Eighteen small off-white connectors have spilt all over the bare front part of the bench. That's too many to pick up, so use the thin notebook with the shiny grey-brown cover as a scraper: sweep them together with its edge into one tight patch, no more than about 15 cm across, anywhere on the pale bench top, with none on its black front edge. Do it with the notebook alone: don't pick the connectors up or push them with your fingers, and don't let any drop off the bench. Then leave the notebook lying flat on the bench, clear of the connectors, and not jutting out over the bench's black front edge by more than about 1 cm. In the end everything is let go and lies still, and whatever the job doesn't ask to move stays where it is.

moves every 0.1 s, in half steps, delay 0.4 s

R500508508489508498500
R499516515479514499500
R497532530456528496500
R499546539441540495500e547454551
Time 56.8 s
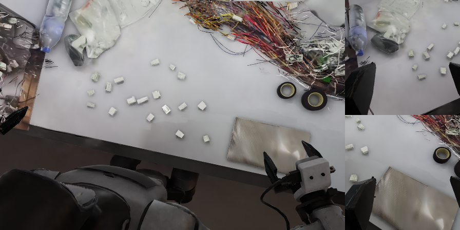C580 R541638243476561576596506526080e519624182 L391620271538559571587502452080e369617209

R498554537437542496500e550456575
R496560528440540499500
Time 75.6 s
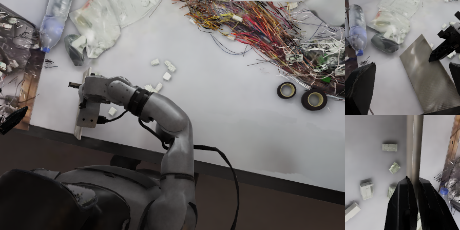C580 R411658274436577503424436514006e482624255 L391620271538559571587502452080e369617209

R581500504499492494495
R583500505499492494495e544498488
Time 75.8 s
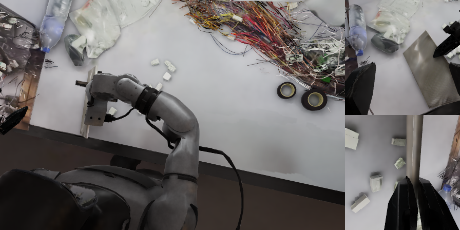C580 R417658275436577503424437513006e487624255 L391620271538559571587502452080e369617209

R581500506499492494495
R584500509499494494495
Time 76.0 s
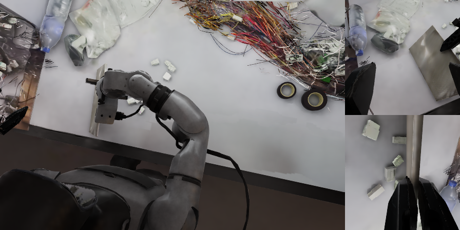C580 R424658276438578502423438512006e492623255 L391620271538559571587502452080e369617209

R587500513498496492495
R588500515499494494495
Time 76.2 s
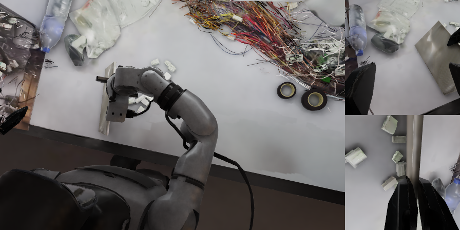C580 R432658277439579500421439511006e497623254 L391620271538559571587502452080e369617209

R586500515499494494495
R588502517499496494495
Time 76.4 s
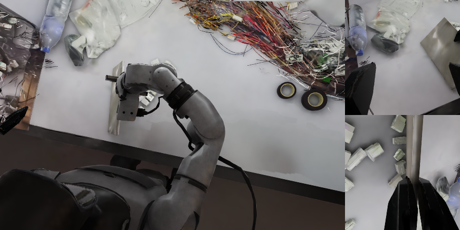C580 R439658277440580499420440509006e500622253 L391620271538559571587502452080e369617209

R577502515499496494495
R569502513499498494495
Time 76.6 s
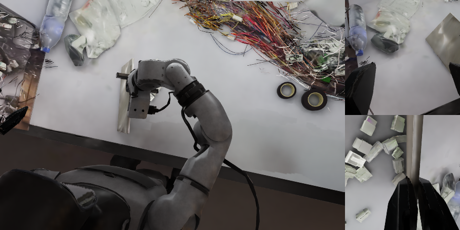C580 R446657278441581498419441508006e503621252 L391620271538559571587502452080e369617209

R541484507
R517464504
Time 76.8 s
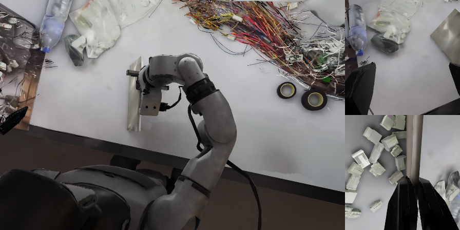C580 R453657280442582496418443506006e505619252 L391620271538559571587502452080e369617209

R490440490500496484495
R472426478500492471495
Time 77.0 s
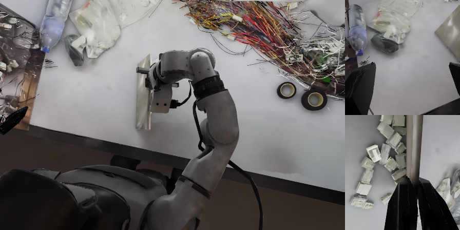C580 R459657281443582495418443505006e506617252 L391620271538559571587502452080e369617209

R471438464497494462495
R478458456494498458495
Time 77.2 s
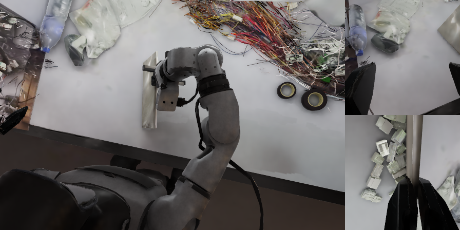C580 R463656282445583495417445505006e506615253 L391620271538559571587502452080e369617209

R487478454492524457495
R493486452493546459495
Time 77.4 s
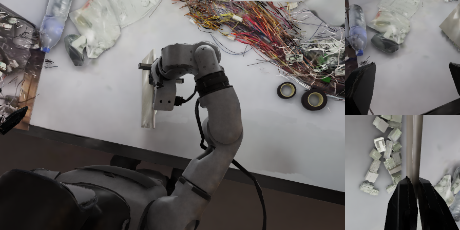C580 R462650281450586495413450502006e507610253 L391620271538559571587502452080e369617209

R498496455491568459495e496434491
R499502459489578461495e479432497
